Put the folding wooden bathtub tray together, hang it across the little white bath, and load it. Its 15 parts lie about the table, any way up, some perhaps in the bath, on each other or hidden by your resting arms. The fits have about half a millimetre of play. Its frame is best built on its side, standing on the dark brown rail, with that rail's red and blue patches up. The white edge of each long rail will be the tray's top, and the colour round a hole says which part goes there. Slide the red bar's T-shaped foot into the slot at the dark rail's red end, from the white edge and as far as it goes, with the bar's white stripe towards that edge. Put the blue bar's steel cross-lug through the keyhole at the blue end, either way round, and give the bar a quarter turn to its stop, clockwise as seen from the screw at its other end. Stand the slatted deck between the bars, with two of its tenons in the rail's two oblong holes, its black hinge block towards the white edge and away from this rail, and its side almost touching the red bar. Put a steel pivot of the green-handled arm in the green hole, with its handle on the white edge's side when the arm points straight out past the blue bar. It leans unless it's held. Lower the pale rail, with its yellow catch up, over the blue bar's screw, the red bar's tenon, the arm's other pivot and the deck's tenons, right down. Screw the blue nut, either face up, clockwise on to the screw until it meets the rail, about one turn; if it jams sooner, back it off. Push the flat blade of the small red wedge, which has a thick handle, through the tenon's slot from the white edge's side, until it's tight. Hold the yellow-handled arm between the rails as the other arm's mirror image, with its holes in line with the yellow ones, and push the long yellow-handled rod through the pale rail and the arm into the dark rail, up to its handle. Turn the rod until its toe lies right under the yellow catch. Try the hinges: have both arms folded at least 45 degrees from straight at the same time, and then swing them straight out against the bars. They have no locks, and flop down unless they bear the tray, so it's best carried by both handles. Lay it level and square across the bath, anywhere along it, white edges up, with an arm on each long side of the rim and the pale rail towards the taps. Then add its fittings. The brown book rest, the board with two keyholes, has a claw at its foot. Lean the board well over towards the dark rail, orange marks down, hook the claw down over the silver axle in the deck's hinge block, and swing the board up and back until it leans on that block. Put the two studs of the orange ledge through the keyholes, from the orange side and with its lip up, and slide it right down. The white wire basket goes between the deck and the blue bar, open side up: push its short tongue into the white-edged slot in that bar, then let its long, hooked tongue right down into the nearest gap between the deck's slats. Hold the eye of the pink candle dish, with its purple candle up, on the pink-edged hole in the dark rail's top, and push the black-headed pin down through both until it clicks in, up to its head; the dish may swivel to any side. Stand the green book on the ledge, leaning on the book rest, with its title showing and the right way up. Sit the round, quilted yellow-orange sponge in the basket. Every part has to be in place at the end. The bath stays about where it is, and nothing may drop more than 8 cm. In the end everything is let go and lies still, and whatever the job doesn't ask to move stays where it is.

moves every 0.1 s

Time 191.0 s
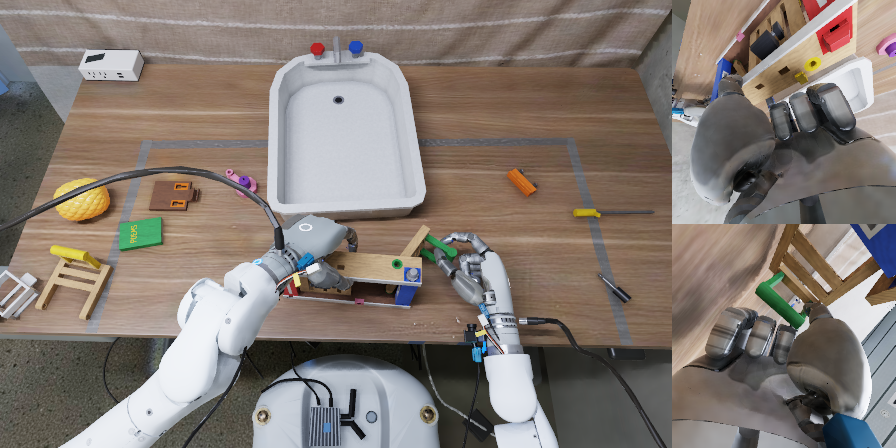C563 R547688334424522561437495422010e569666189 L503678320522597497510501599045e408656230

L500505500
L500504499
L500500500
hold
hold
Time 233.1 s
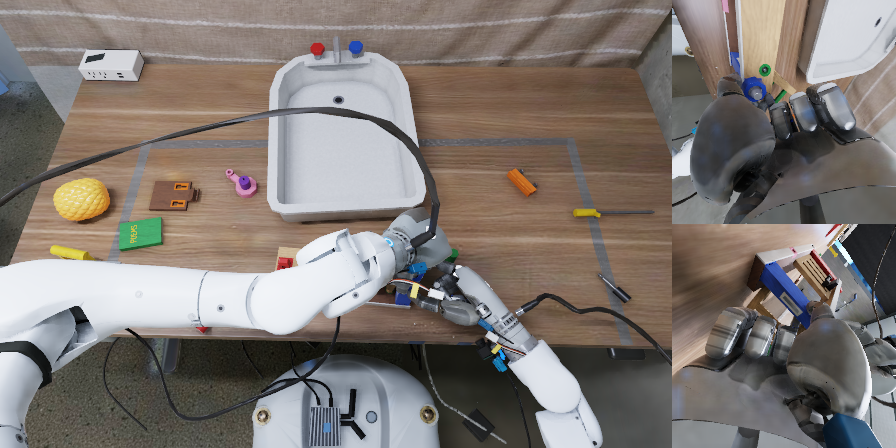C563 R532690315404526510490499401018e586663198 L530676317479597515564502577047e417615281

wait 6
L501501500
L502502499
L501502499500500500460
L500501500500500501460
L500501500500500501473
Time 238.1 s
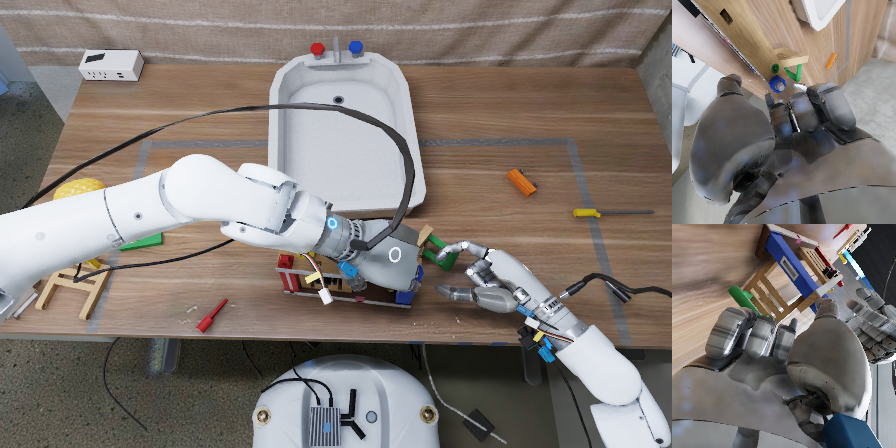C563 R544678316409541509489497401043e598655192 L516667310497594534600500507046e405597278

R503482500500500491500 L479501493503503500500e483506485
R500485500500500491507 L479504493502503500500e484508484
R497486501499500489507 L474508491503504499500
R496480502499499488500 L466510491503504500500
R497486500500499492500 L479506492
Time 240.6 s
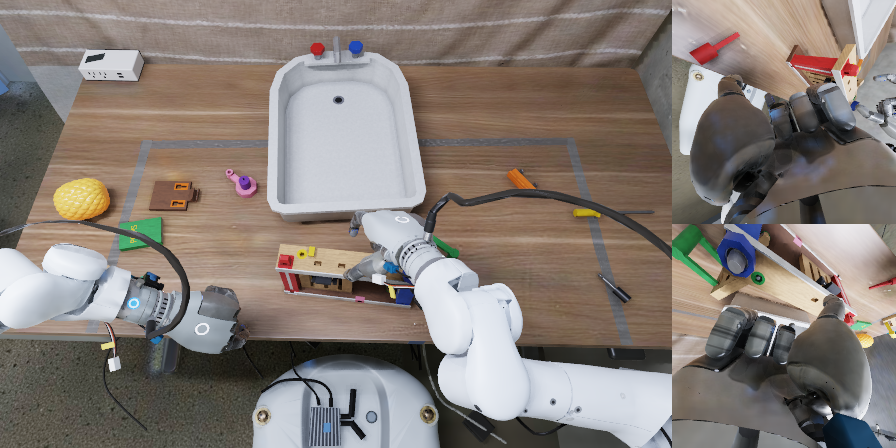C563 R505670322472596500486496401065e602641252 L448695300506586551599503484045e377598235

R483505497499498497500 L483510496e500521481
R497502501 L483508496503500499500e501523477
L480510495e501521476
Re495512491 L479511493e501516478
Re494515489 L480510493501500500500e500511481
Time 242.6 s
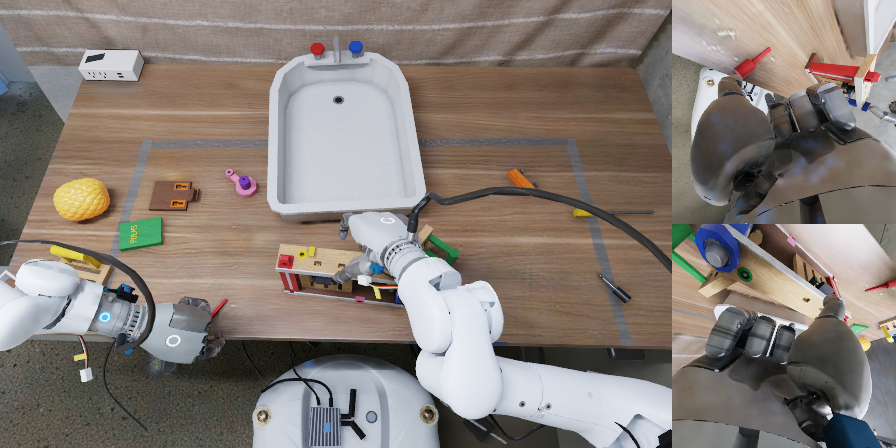C563 R503671322474596500487496401065e595648251 L436701299507585553598503482043e377606227

R498515502503500500500 L495511513495500499494
R498518500502501500500 L497510517496499498500
R497515498e492516482 L499509512
R497512498e491516483 L499510506498500499500
R498512497 L500510502
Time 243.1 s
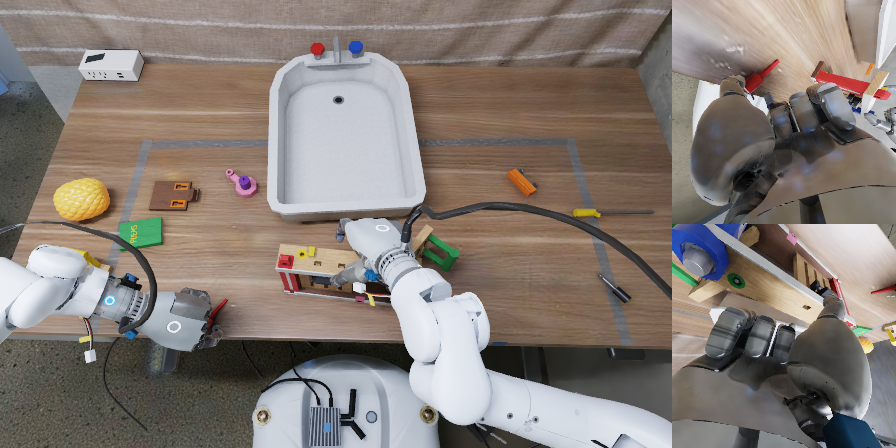C563 R501677322474596503486499401065e593653245 L434707303508587548598501481038e380616232

R500508499 L501506502
R499506500 L501504501
R498506500e494509489 L501504500
R498508500e493510487 L501504500
R499507498 L501503500
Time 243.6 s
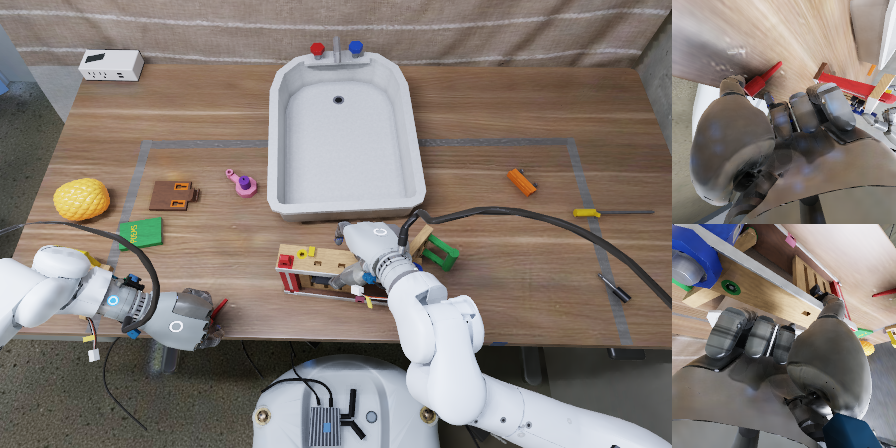C563 R501680322474596503486499401065e590656241 L434709304509587548598500482038e380618233

R500503499 L501503499
L501504499
L500503499
Re498503496 L501502499
Re498503496
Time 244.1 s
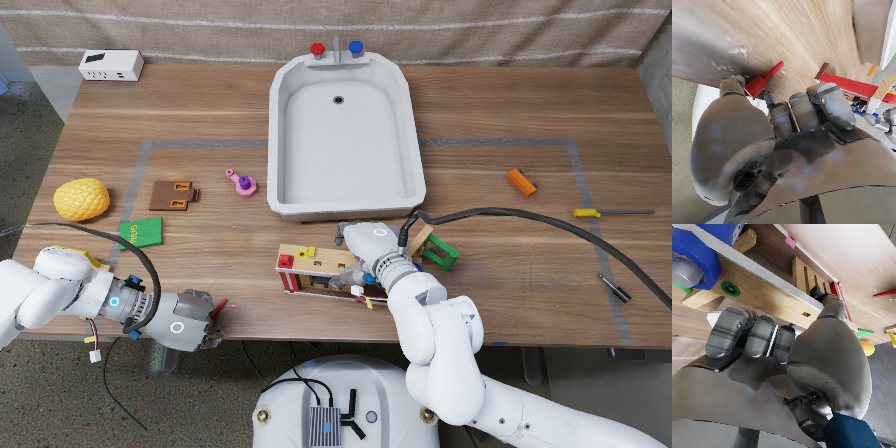C563 R501680323474596503486499401065e590657240 L434710304509587548598500482038e381618233

hold
hold
hold
R500501499 L500501500500500500495
R499501499 L500502500500500500495
R499501500501500500468 L500502500500500500492
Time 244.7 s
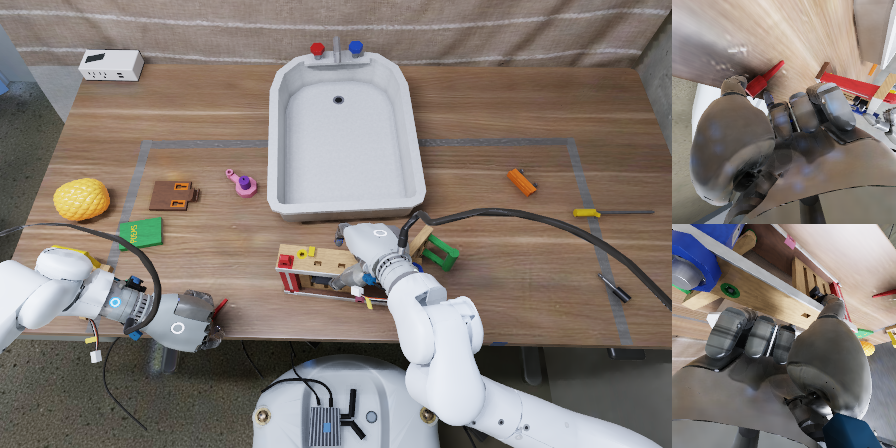C563 R501681322474596503486499401065e589657240 L434710303509588547598500482033e381618233

R499500500501500500468 L500502501500500500495
R500501499500500499460 L500501501500500500486
R500501499500500499460 L500501501500500500487
R500501499500499500460e498502497
R500501500500499500460
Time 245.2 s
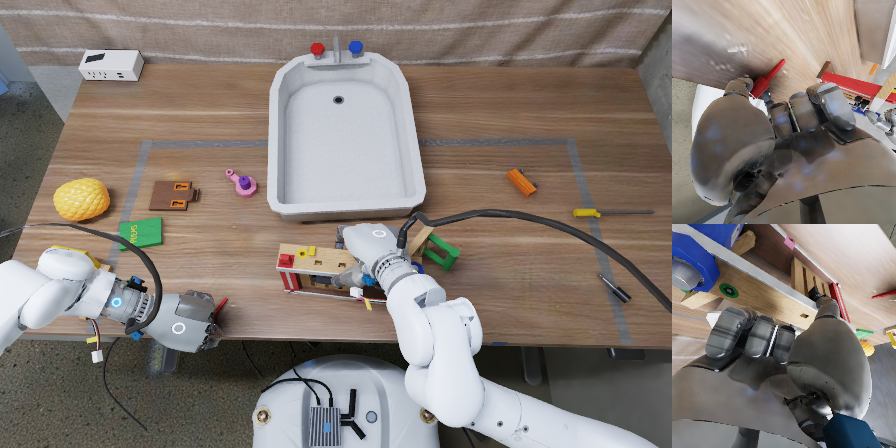C563 R501680322474597503486500401046e589658239 L435711303509588547598500481017e381618233

hold
hold
L499499500501499500486
L499499500501499501486
L500500499500500501486
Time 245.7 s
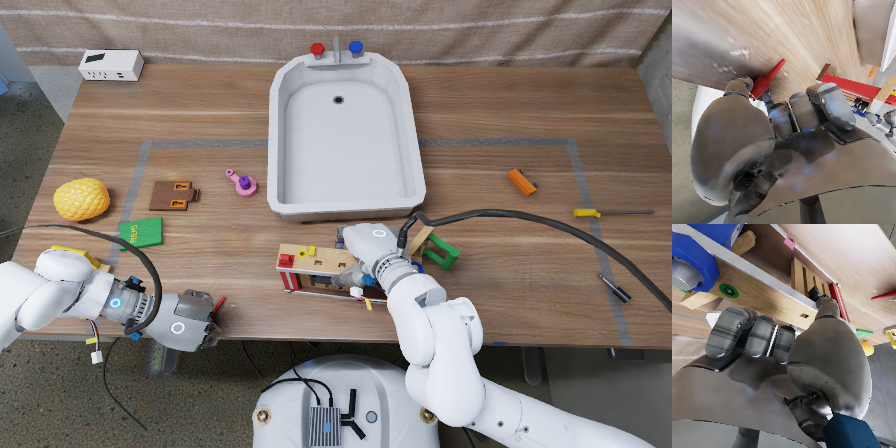C563 R501681322474597503487500401046e589658239 L434711304508587548598501482016e380618233

L502500499
hold
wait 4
L502485498
L503470497
L511459497501496500490
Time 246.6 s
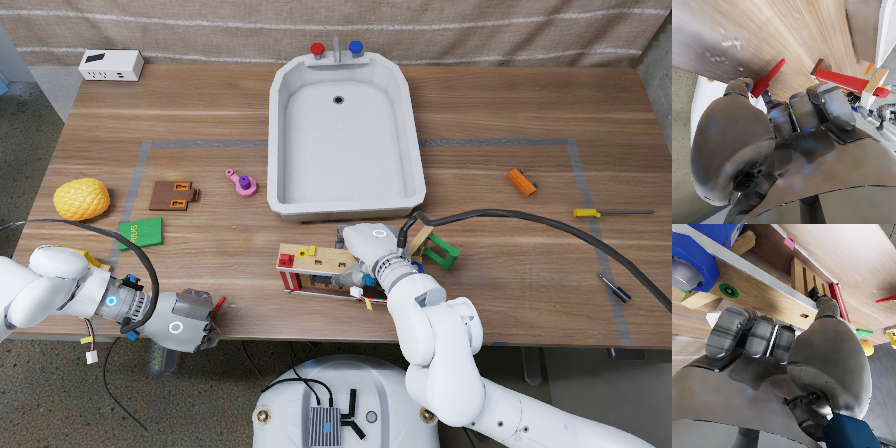C563 R501681322474597503487500401046e589658239 L436704302508588547599500484016e379614232

L521457495502492500490
L528458491503491500490
L530461490503491501490
L536466490502491501490
L541470490502490501490
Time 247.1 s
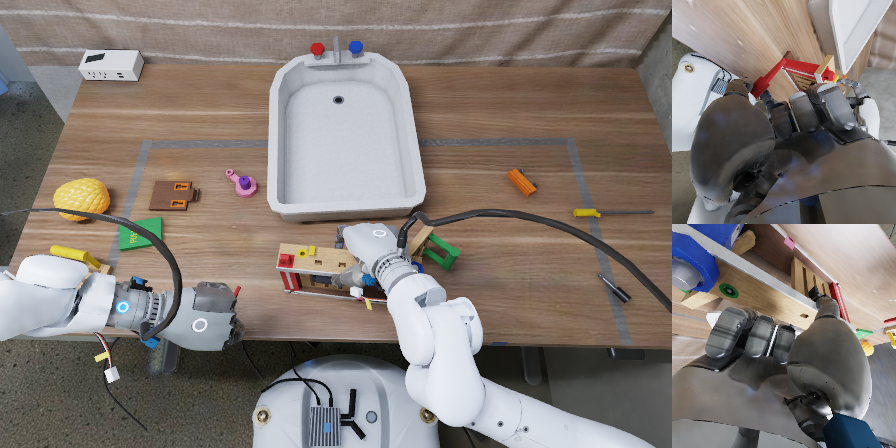C563 R501681322474597503487500401046e589658239 L452684298499586551600500503016e377604225

L539476493503492501490e501515492
L534483496502494500490e502525497
L530486498502495499490
L524489505502495499490
L520494507502495500490e505525508
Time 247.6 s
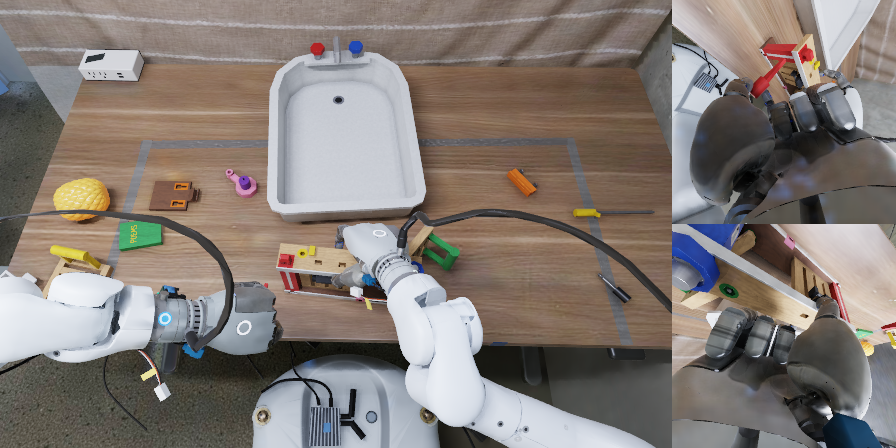C563 R501681322474597503487500401046e589658239 L466677297492585553599500514016e378611225

L517496507501496500490e508532508
L515495504
L509497507501498499490
L506500508e507519505
L506500506e508521505
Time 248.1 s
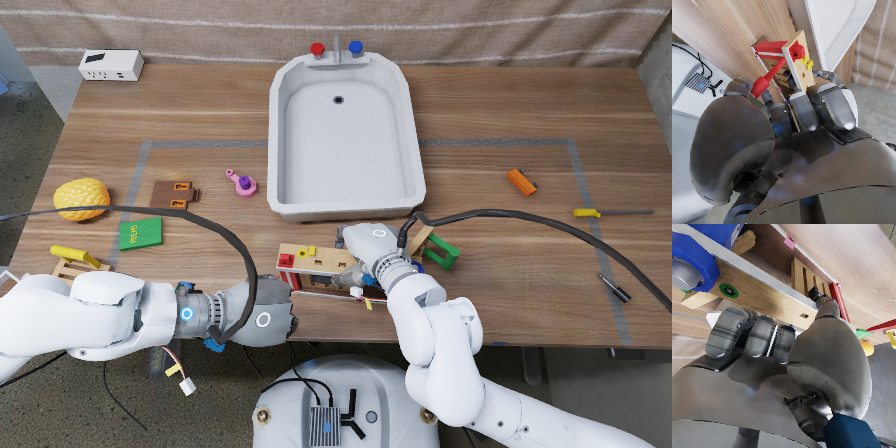C563 R501681322474597503486500401046e589658239 L471677299491584553598500518016e381621228

L506499506500498499490
L505499508
L505500507501498500490
L504500506
L501500503
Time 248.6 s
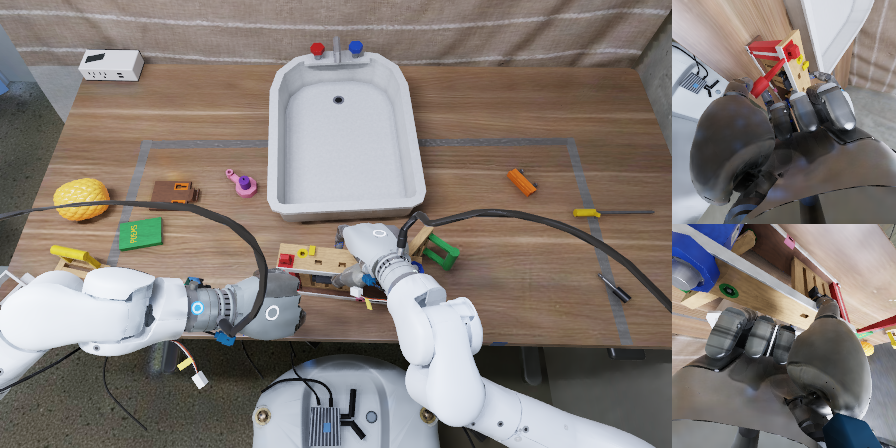C563 R501681322474597503486500401046e589658239 L474677302490584553598499520016e383625230

hold
hold
hold
L499500504499500498490
L499500506498500496490
L498500507498501496490
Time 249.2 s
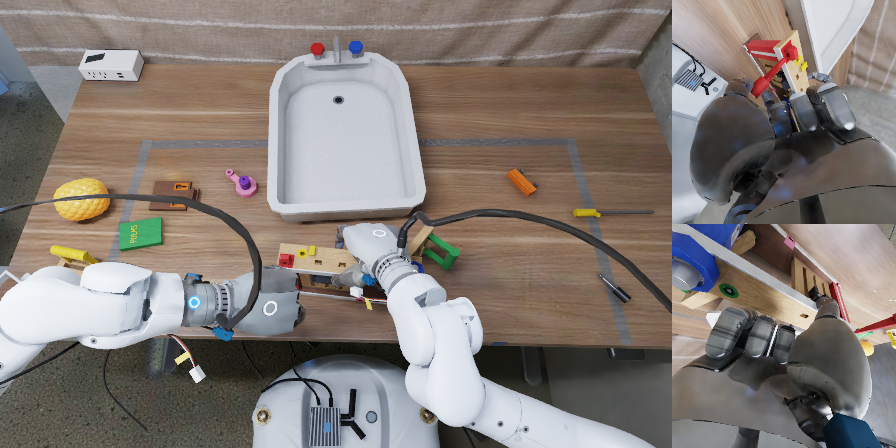C563 R501681322474597503486500401046e589658239 L474677303493585552598496519016e383626231

L499500506498501495490
L499500507499500497490
L499500508
L500500507
L500501507
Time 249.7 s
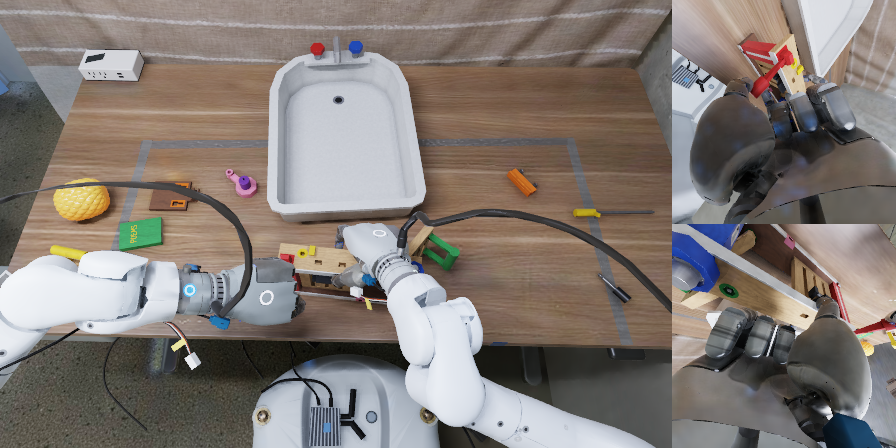C563 R501681322474597503486500401046e589658239 L474677306496586551598493519016e384627233

L500501504
L499500502
hold
hold
L500501504500500501490
L500501507501500502490
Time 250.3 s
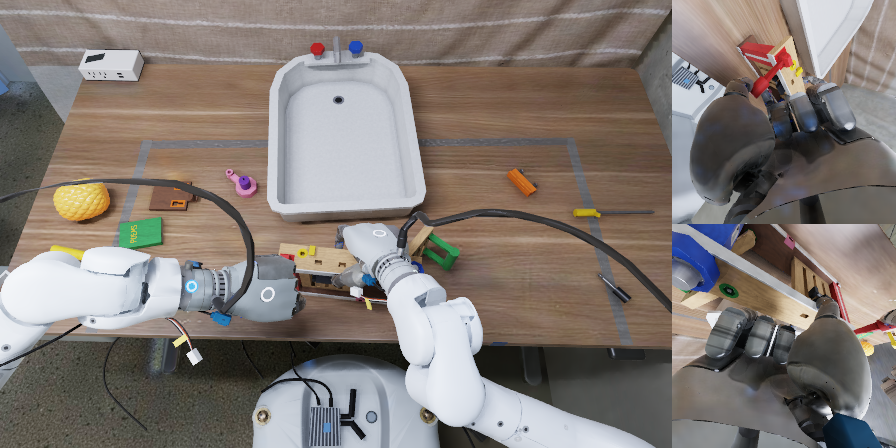C563 R501681322474597503486500401046e589658239 L474677307496586551598493519016e385628234

L500501508
L500501505
L500501505500500501490
L500501507501500502490e500496508
L500500508e500495508
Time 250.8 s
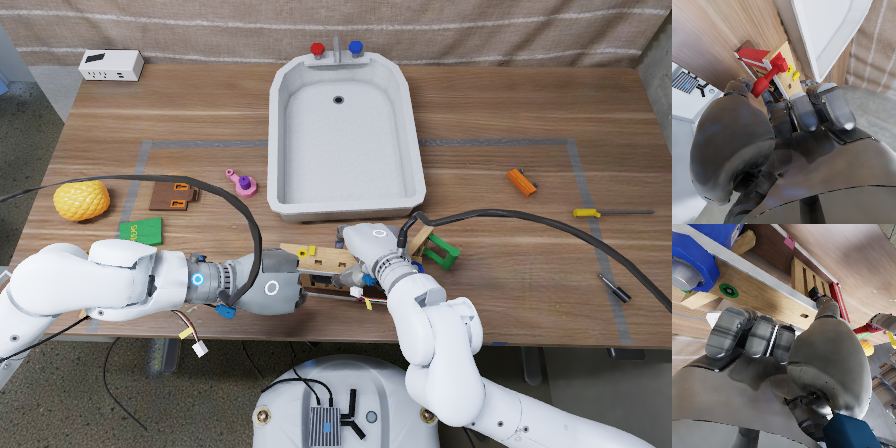C563 R501681322474597503486500401046e589658239 L475677310494585552598495519016e386628237

L500500507
L501501508
L500500507
L500500507
L500500508
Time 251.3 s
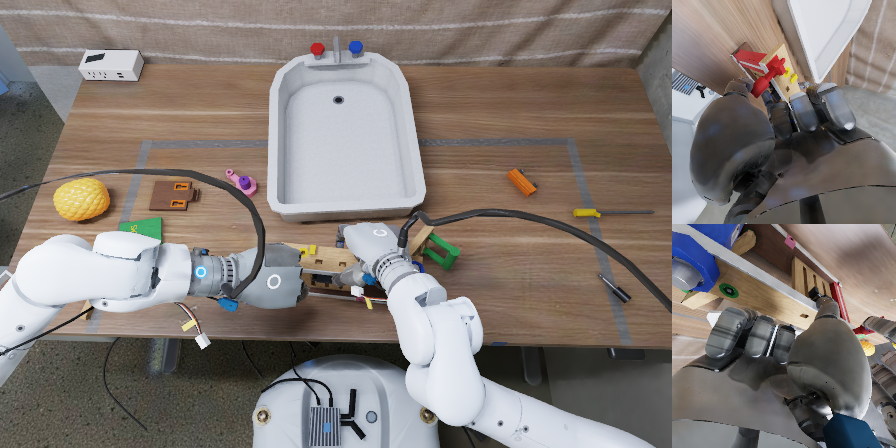C563 R501681323474597504486500401046e589658239 L475677313494585552598496518016e387628239

L500500509e500495506
R498500498 L499500509e499494505
R498500497 L498500509
R497500497 L498500510
R497500497 L497500510
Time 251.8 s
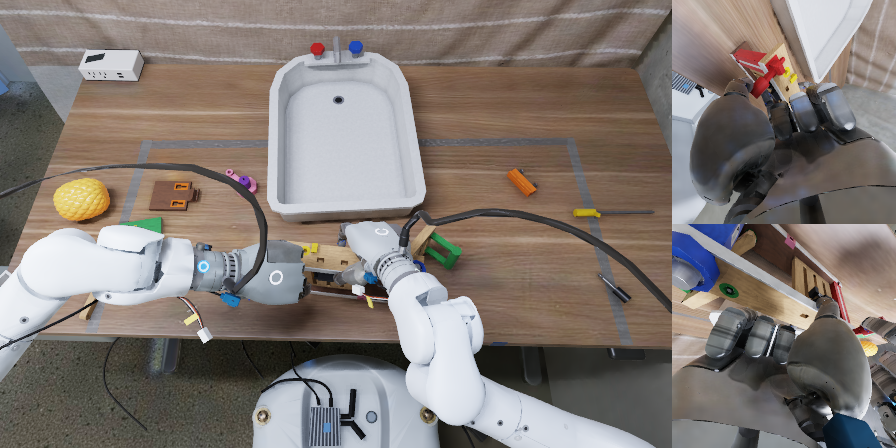C563 R502681323474597504485500401046e589658239 L476677314495585552598495517016e387627241

R497500496 L500500500500500500490
R496500496
R496500496
R497500496
R497500496
R498502496 L500499502499500500490
R500504496500500500490 L499498503497500500490
R499505495 L499498505
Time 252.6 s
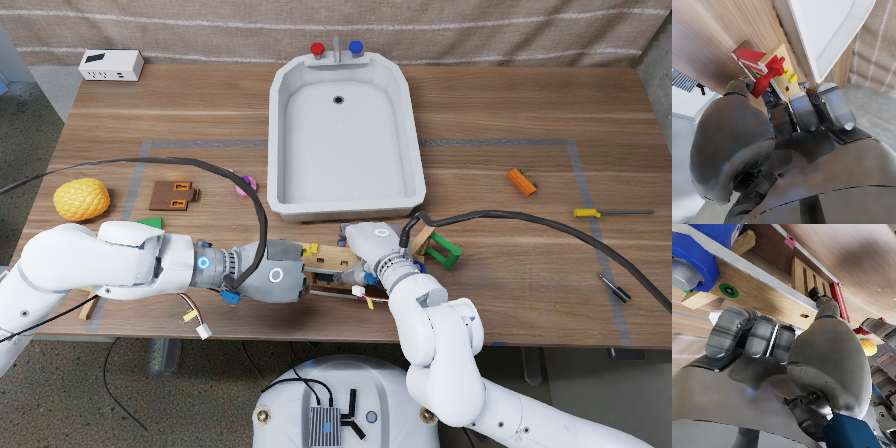C563 R502681323474597505485501401046e589658238 L476677314495587550598496517016e387626243

R498505494 L499498507
R498506494 L499497508
R497506493 L498497508e498491506
R497507492 L498496509e497490505
R496508491e496505492 L498496511
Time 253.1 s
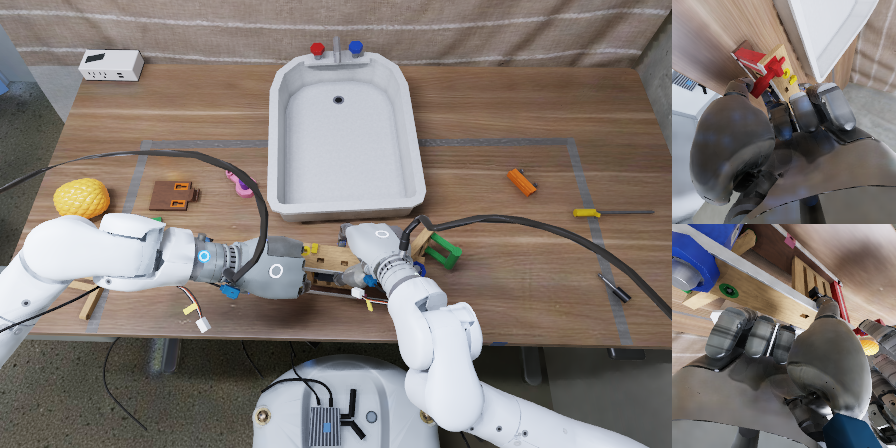C563 R502681323474596507484503401046e589658237 L476677314496588548599496516016e387624245

R496508491e496505492 L498495511
R496508490497498500490 L497495511
R496508490497498500490 L498495510
R496508490497498500490 L498495510
R497506492497498500490 L498496508
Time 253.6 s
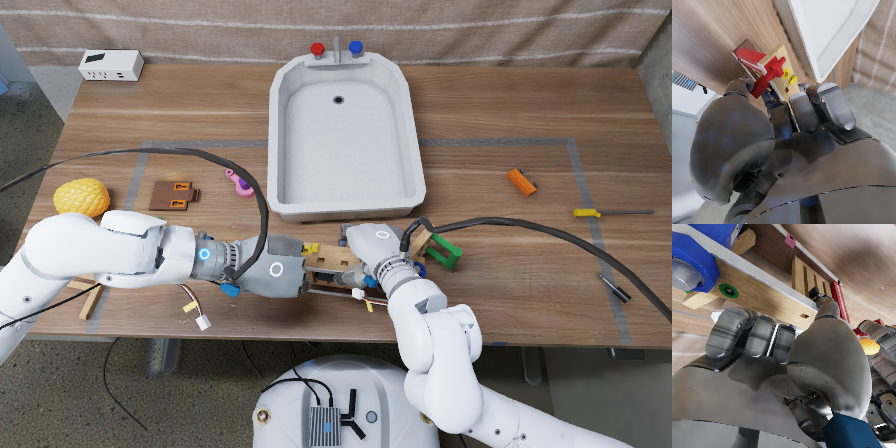C563 R502681323474596507484503401046e588659236 L476677315496588548599496515016e387624246

R498505495497498499490 L499498505
R498505495497498499490 L499498505
R499504496 L500499503e496494498
R500503498 L500500500e496493497
R499503498
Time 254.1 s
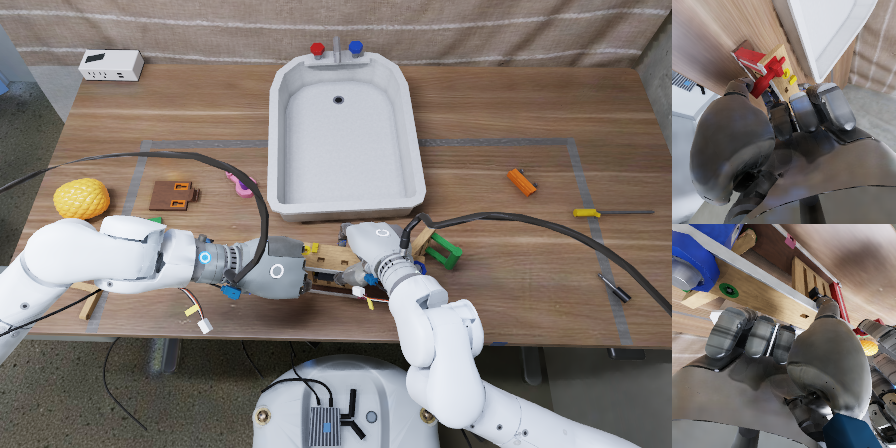C563 R502681323474596506485502401046e588659237 L476677315496587549598496517016e386623245

R499503497
R500503497
R500503497
R499503497
R499503497
R500503497
R500503497
R499504495 L499498505
R498506494500500500490 L498496508499500500490
R497507492 L498495510
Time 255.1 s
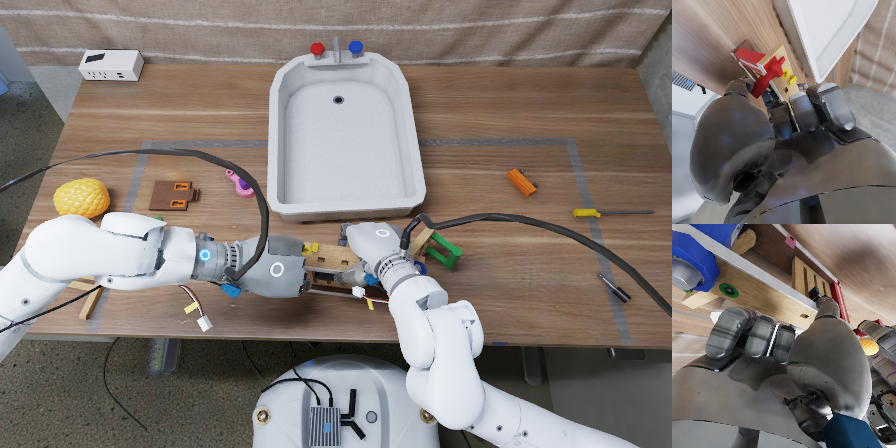C563 R502681323474596507484503401046e588659236 L476677315496588548599496516015e387623246

R495508490 L497495511
R495509489 L497494512
R494510488 L496493513
R494510487497498500490 L496492513
R493510487497498500490 L497492512e498492503
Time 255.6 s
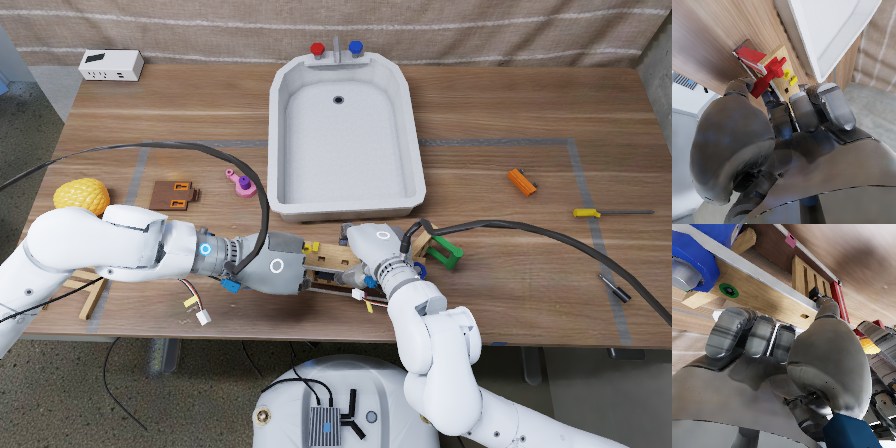C563 R502681324474596509483505402046e588660235 L476677316496589546599497515015e388623247

R495508490497498499490 L498494509502498500490e496491500
R496507492496497499490 L498496506502498500490
R497506493496497500490 L499496505503498500490
R499505495497498500490e499501498 L500497502502498500490
R500504497 L501499500
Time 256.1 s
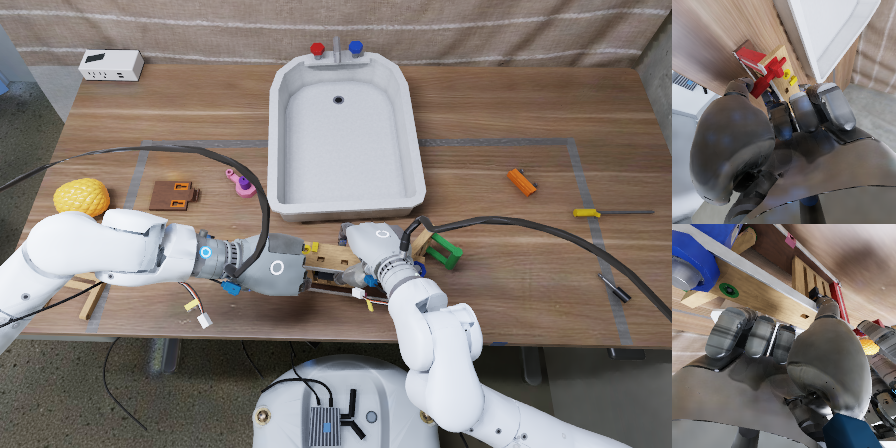C563 R502681324474596508484504401046e588659235 L476677315495588547599497516015e386621247

R500503498 L501500498
R500502499
R500502498
R500502498
R500502498
R500502498
R500502498
R500502498
R500502498
R500502498
R500501499 L500500499500500500521
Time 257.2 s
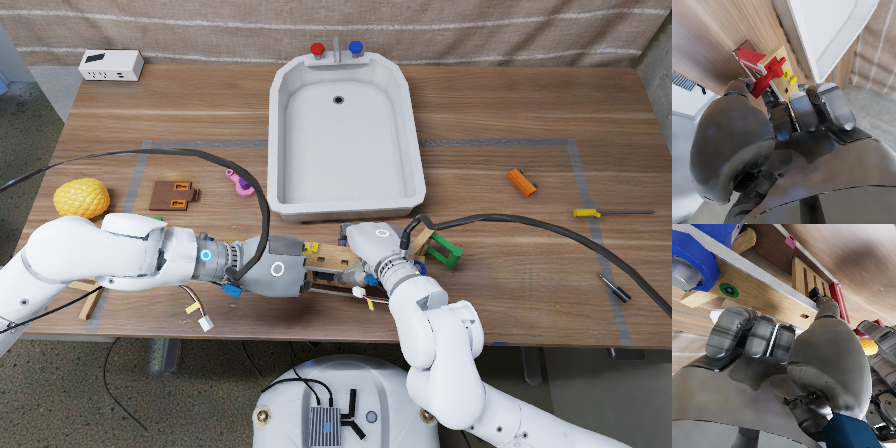C563 R502681324474596507485503401046e588659235 L476677315495588548598496517016e385620245

R500500500500500500490 L500500500500500500521
L500487496500500500516
L501475490
L486478495500495500500
L471490501501490501500
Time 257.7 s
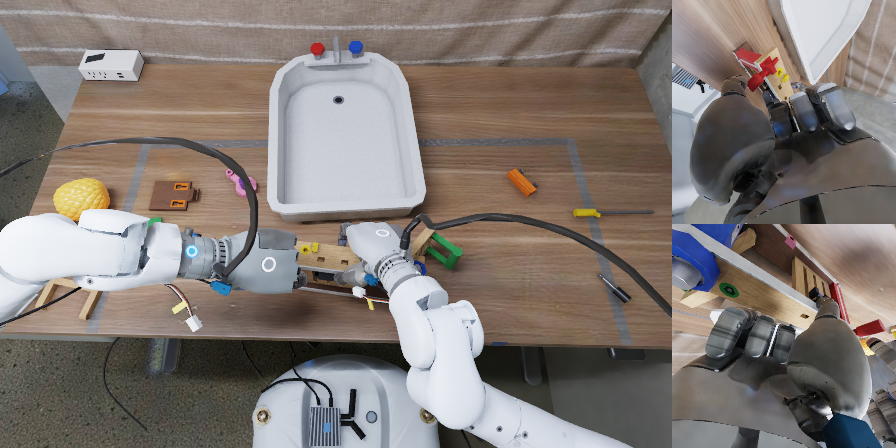C563 R502681324474596506485503401046e588659235 L472670315492587548597496523032e383615242

L467500501500490501500
L470504499498491500500e493493477
L468508501498490501500e495497478
L465510503499488501500
L476508501499492500500
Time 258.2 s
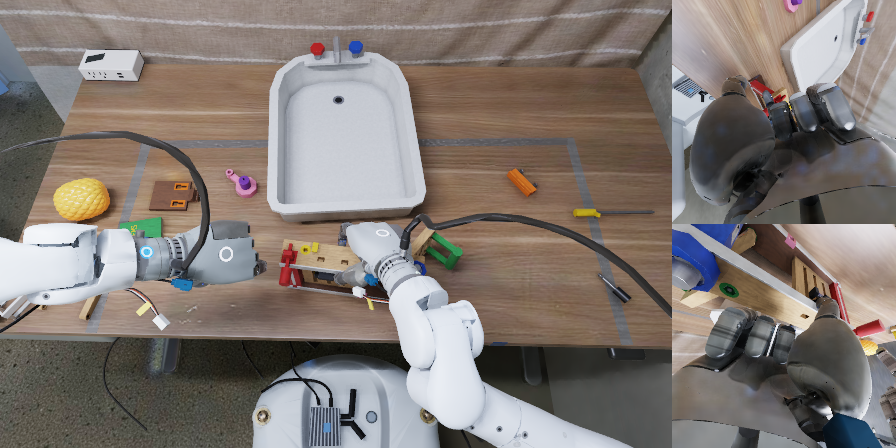C563 R502681324474596506485503401046e588659235 L456671318482587546592498540032e378608231

L476508500498492500500e498498486
L471509502498490500500e499500484
L464510504499488500500
L476508501499492500500
R500499499500499500490 L475509500498493500500e501514489
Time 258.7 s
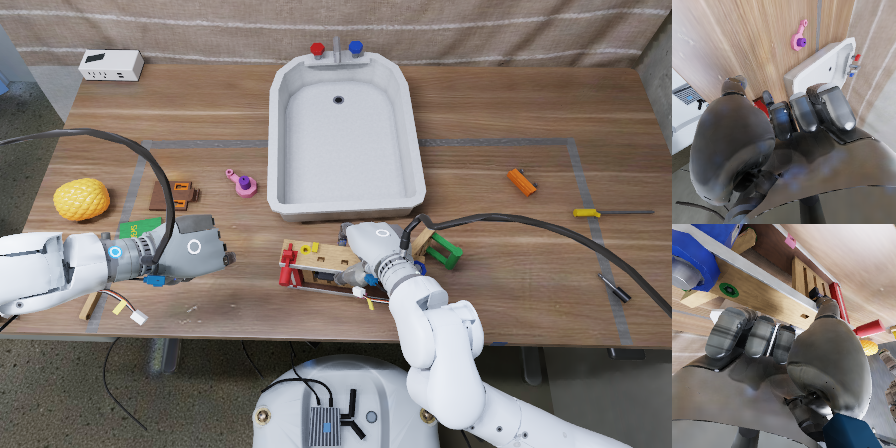C563 R502681324474596506485503401046e588659235 L442673321474587542584499554032e377605224

R500498498 L471509502498491500500e503528487
R500497498500498500490 L464509505499488500500
R499497498 L477506503499492499500
R499497497500497500490 L476507502499492499500e505524492
R498496495500495500490 L471508503499490500500e506530491
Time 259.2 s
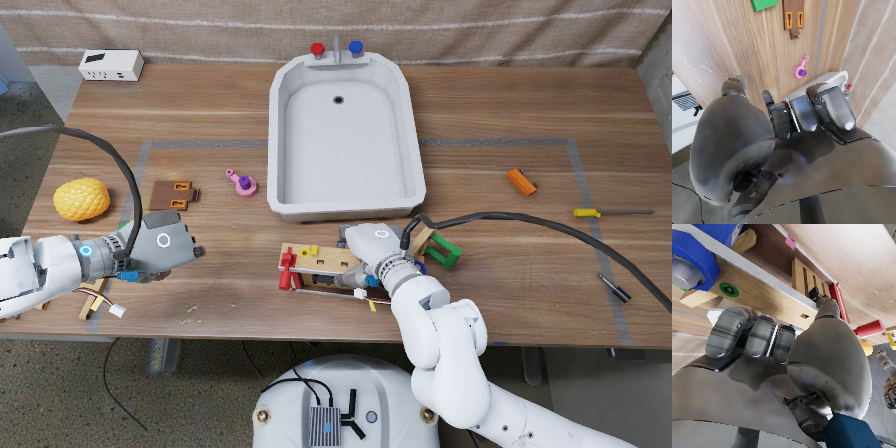C563 R502681322475597505489502401046e590659235 L428676323466587536574501567032e378615219

R498496495501495500490 L467508506500488500500
R499496497501497500490 L478504504500492499500
R499496497501497501490 L477507502499492499500
R498496496501495501490 L471508503499490500500e504513496
R498496495501495500490 L465510505499489500500e505514496
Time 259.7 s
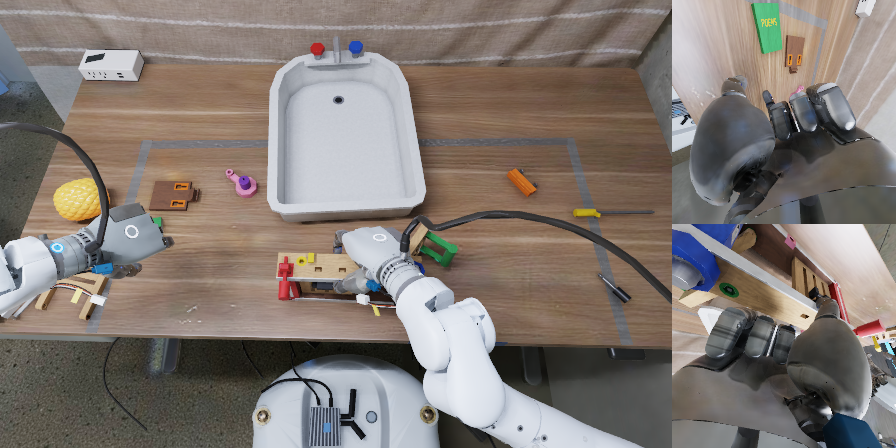C563 R501681320474597503496502400046e593657234 L413679327460587530561502579032e379622216

R499496497501497500490 L478506503499493499500
R499497498501498500490 L477505504500492500500
R499498498501497501490 L472506505500490500500
R499498498501497501490 L465509505499488500500
R500498499 L477508503499492499500
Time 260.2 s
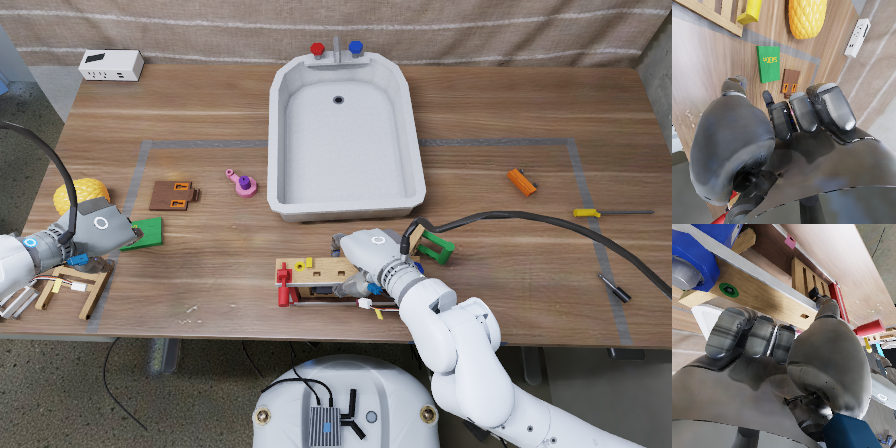C563 R500681318474596502501503400046e595657233 L398681330455586522548502588032e380624216

R500499499 L477508503499492500500
R499500499500499500490 L472507505500491500500
R499501499 L465509506499489500500
L478507504499492499500
L478507504500492500500
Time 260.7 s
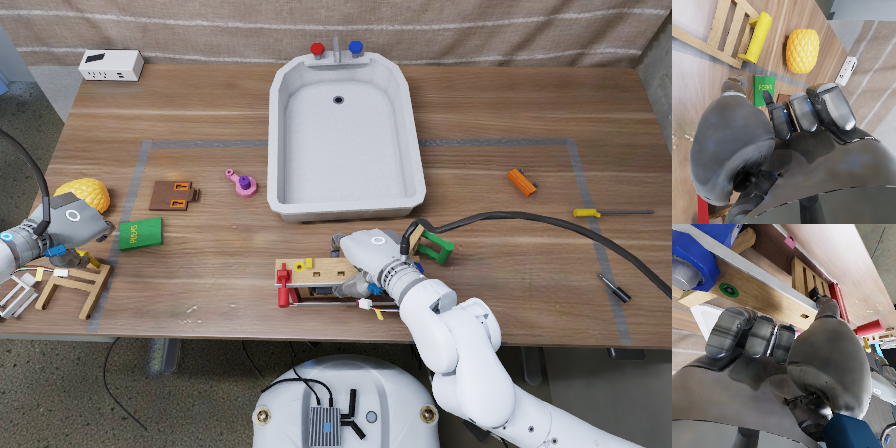C563 R500681318473596503501503400046e595657232 L384684333451586515533503594032e380624217

L472508505500491500500
L468510505499490500500
L477507504499492500500
R500501499500499500524 L491504502499496500500
R500501499500499500524 L500503500
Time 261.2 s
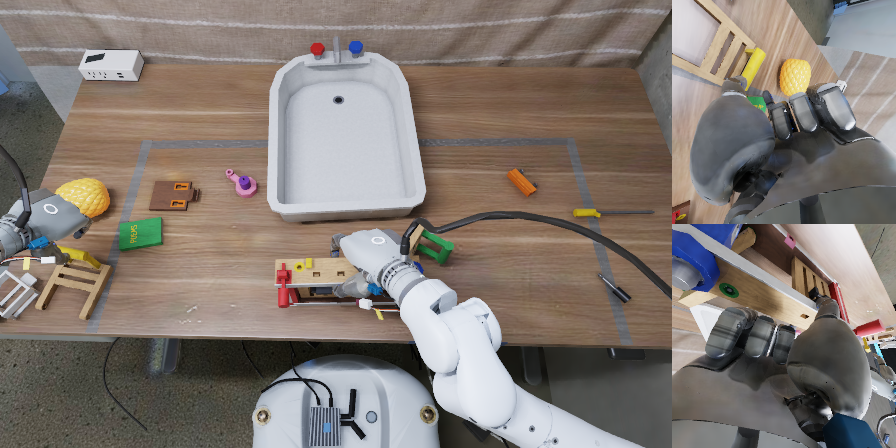C563 R500681318473596502502503400053e595656232 L374686336449586508521504598032e381625219

R500501499500499500519 L503503499
R500497502 L503503499
R501496503 L503503500
R501495504 L503503499
R501495504 L503502499
R503487503 L502502499
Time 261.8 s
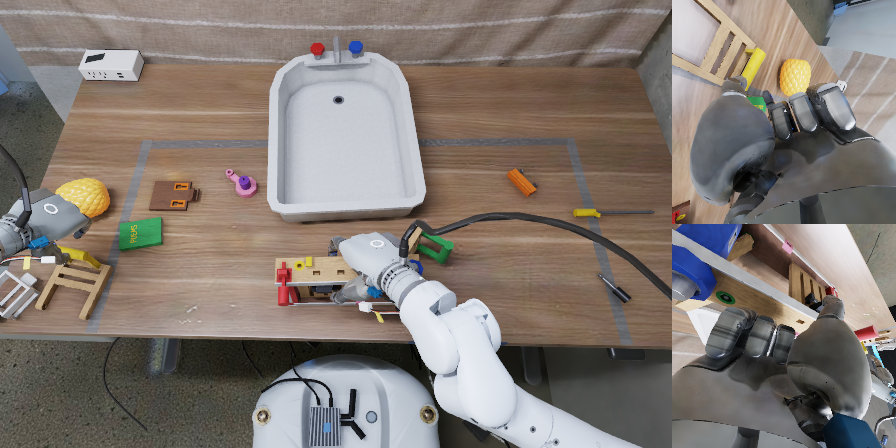C563 R500682317474596501503501400063e596656232 L374686336449586508521504598032e381625219

R505480503 L502503499
R505476505 L503503499
R503481506 L503503499
R502484505 L503503499
R502485504 L503503499
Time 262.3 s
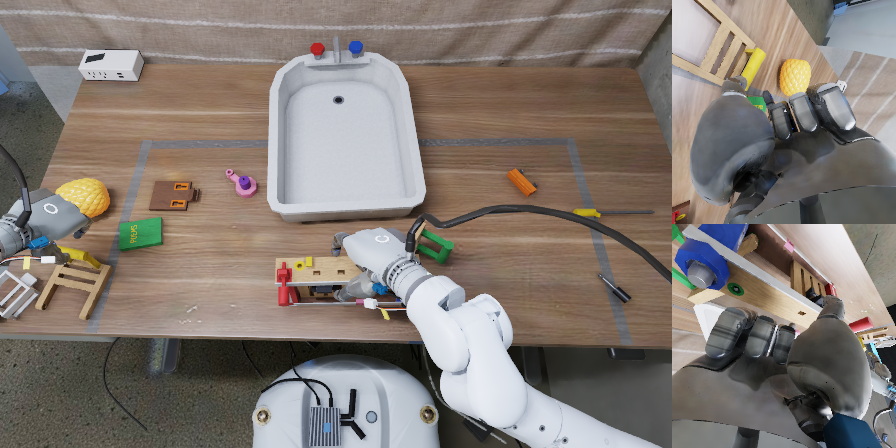C563 R501677316474596500503501400063e597655234 L374686336449586508521504598032e381625219

R503483505 L503503499
R503484505 L502503499
R503485505 L502502500
R502485505
R502486505
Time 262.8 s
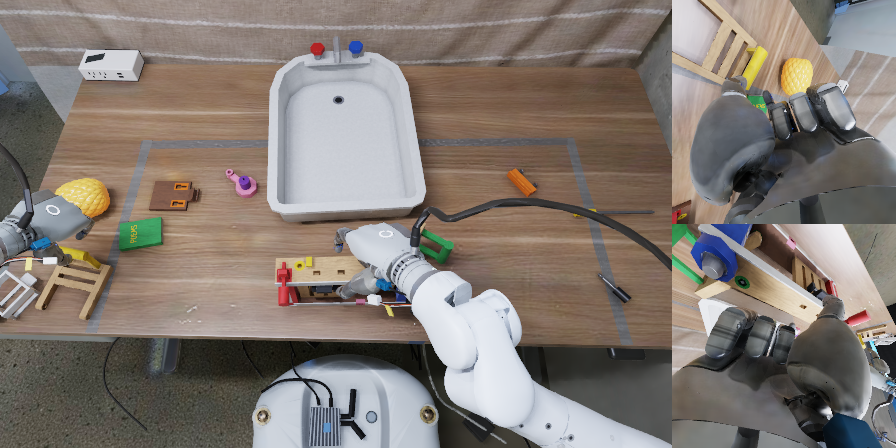C563 R502673316474596500503501400063e597654235 L374687336449586508521504598032e381625219

R502488505
R501491504
R501493504
R500493504
R500493504
R500494503
R500494503
R500494503
R500494503
R500494503
R500494503
R500495503
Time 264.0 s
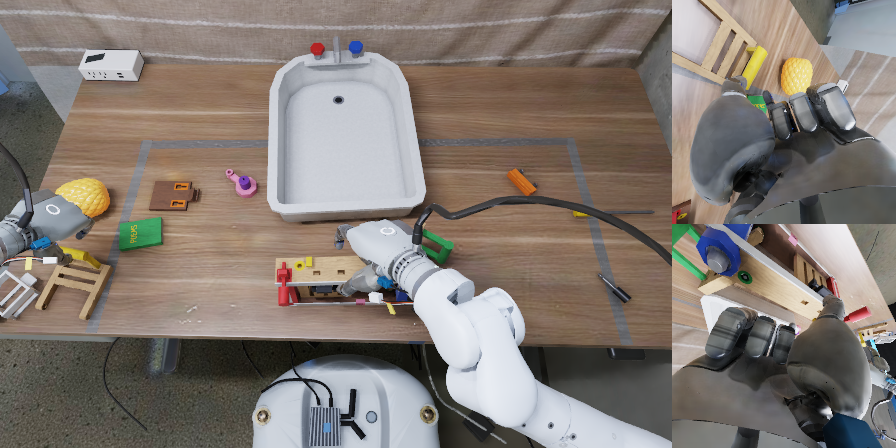C563 R503671317474596501503502400063e598654236 L374687336449586508521504598032e381625219

R500496502
R500498502
hold
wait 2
R511496509500500494496 L497503500501501504500
R523493518499500489500 L494505500502501509500
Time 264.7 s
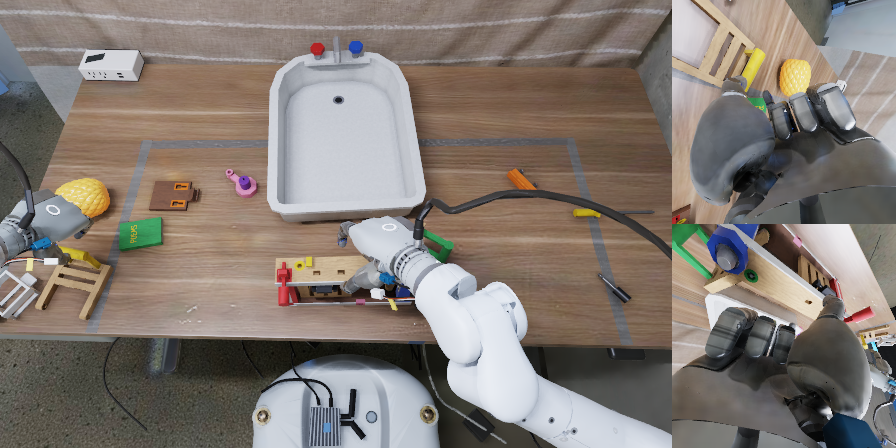C563 R505670319478598500503501400063e598652239 L373687336446584509522504598032e381625218

R529489526501500486500 L495507499503501511500
R531491527501500487500 L497509500503501510500
R532494525501500488500e517469525 L497510499502501508500
R534496524501501488500e519467522 L497510499501501508500
R525496518501501490500 L498508499501500506500
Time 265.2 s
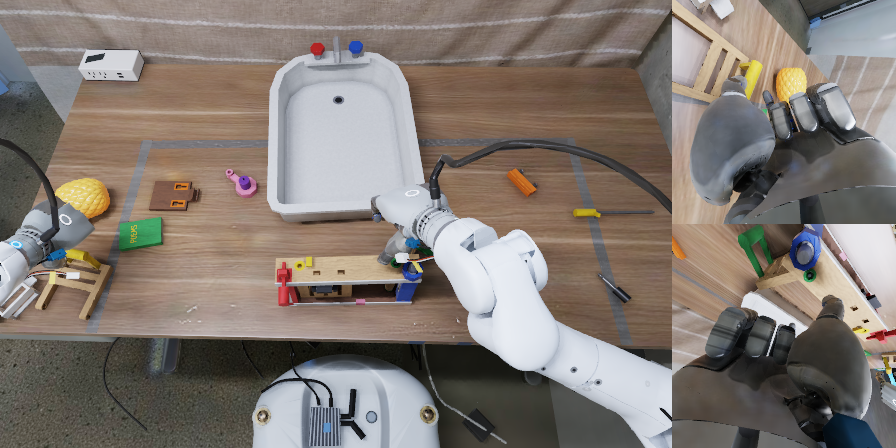C563 R521667329499600500503500400062e605640250 L370690336433573513522503598032e382628215

R524499515500500491492 L500508499
R528503516500499491492 L500509499
R535504519500500490500e517473506 L498509500500500501500
R526501515500501492500e514475507 L498507499
R528502515501501492500 L498505500
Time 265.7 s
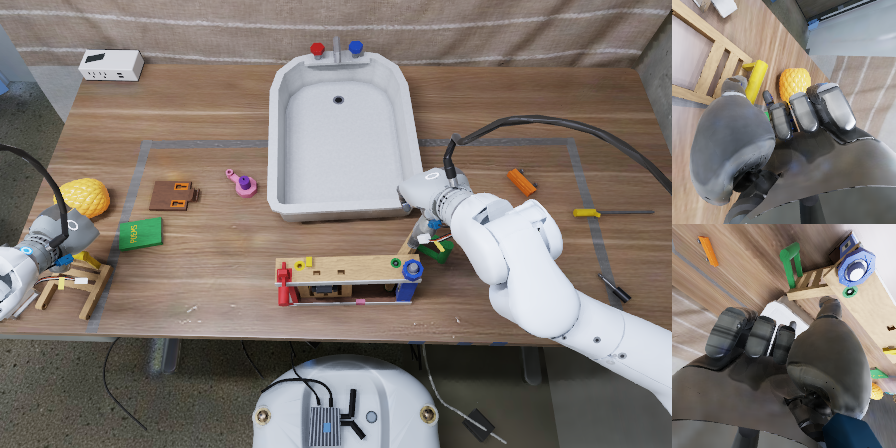C563 R532668335512599499504498400053e610631253 L369694336432572514522503597032e382629214

R530506514500500492500 L498505501
R536508516500500491500 L498506500
R526504513500500493500e509483501 L498504500
R526505512500501493493e509483501 L499502500
R531508513500500492493
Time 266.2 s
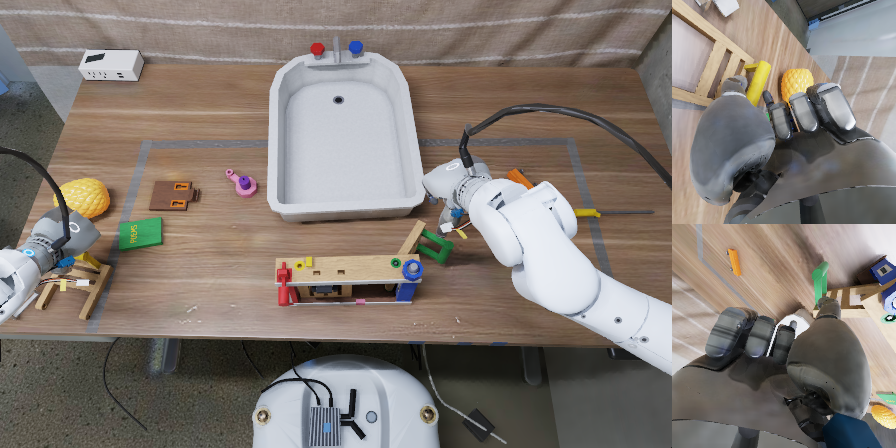C563 R547671341525597498504497400048e615624253 L369696336432572514522503597032e382629214

R536510514500500492500
R527508510500501494500
R526509509499501494500 L499499501500500501491
R530511511499500493500 L499499501500500501491
R536512513500500493500 L500500500
